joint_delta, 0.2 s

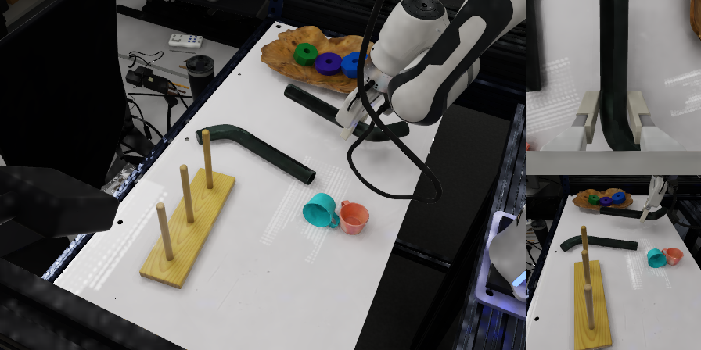R joints -15 -1 -3 -163 -3 177 47, 408 -135 76, 23 -8 -97, -26 -96 2, 35. Camera 229 709 870, 28 -60 -75, -90 -43 0

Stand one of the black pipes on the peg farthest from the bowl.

R499430499500497428500465
